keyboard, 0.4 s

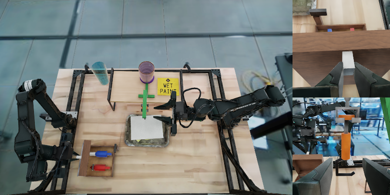R 35 709 258, -100 1 5, 5 -1 100, 36. L -334 861 96, 57 82 -1, -2 0 -100, 12. Camera 1038, -1 91 42, 100 1 0

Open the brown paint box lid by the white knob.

L> a22 f3 w1 l4 x6
